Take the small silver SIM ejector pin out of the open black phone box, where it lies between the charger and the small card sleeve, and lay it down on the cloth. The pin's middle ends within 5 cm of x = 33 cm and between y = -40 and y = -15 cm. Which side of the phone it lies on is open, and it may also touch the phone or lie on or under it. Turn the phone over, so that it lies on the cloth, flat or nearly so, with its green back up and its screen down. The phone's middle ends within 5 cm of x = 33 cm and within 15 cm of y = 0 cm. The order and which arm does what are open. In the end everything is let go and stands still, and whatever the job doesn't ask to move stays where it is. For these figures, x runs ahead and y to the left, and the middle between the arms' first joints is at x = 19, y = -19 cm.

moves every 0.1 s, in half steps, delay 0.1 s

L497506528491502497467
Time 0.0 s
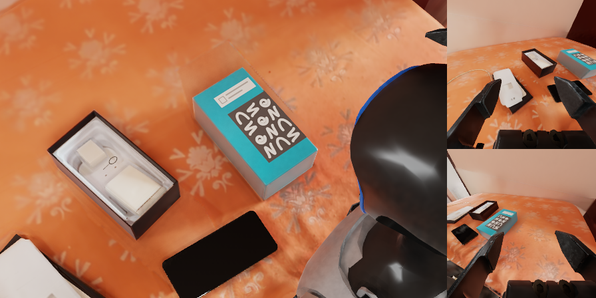C563 R567653361412524541543504590082e599663303 L464657268467526591594497535083e516667231

L493512558484506496467
L495516579477510495481
L499514558482506496500e467488490
L499518558482506493500e462486493
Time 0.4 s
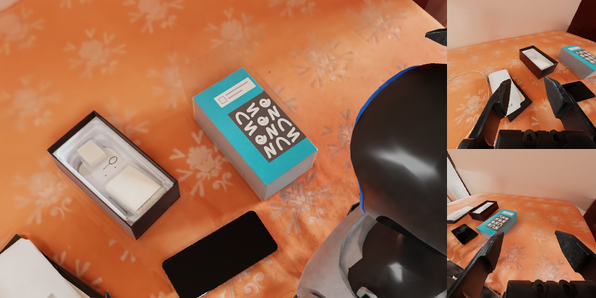C563 R567653361412524541543504590082e599663303 L462659277470534589595498532050e511667231

L498518568482508493500
L498518582479508493500
L502518555483504495500
L502522552482502493484
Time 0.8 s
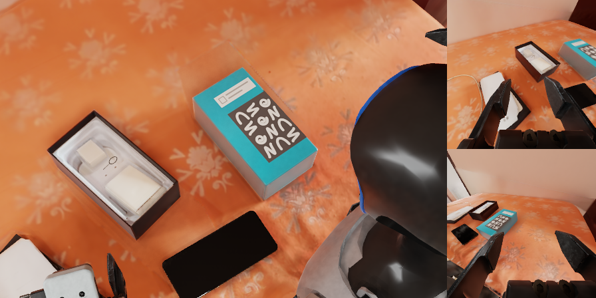C563 R567653361412524541543504590082e599663303 L462661289475545586596499528050e501664233

L496524561479500493484
L495524576474500492492
L499526550480498492500
L499530547476494490500
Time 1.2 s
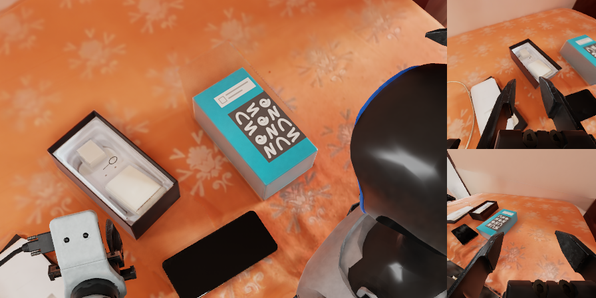C563 R567653361412524541543504590082e599663303 L462663301478554581596499527035e490662241

L496530555476490490500
L511526578474494486500
L522522555481498485500
L520526554481496485500
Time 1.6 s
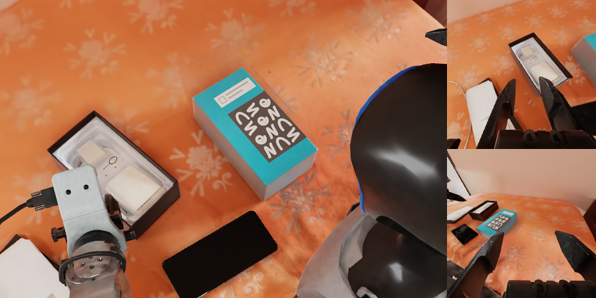C563 R567653361412524541543504590082e599663303 L460668311475566571595500533035e481656249

L508528555479488490500
L509524565480488489500
L509520542483492492500e483476540
L503514534487492493500e482470524
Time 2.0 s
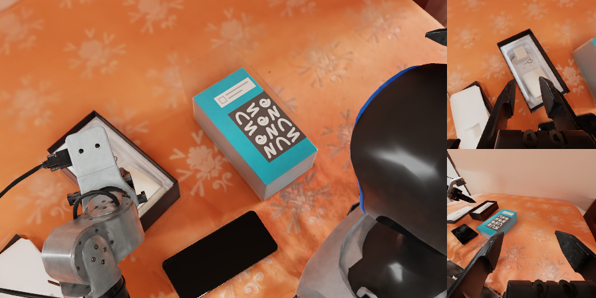C563 R567653361412524541543504590082e599663303 L462672321476575561592499538035e478653261

L502508535490492496500
L505504541494492494500
L503502534496494496500
L499498527497494497500e492478523
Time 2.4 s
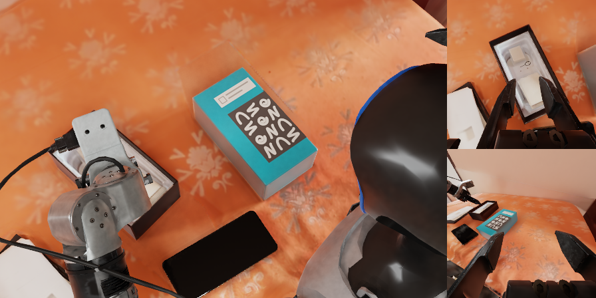C563 R567653361412524541543504590082e599663303 L462676326475581553591500542035e476650265

L496492524499496499500e490476518
L499492521499496499500
L502490521
L502488521501498499500
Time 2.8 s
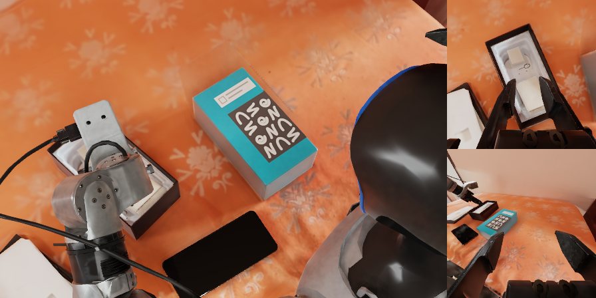C563 R567653361412524541543504590082e599663303 L462678329475583549589501545035e475648268

L499486521501498499500
L499486521
L497486517503498500500
L497484514
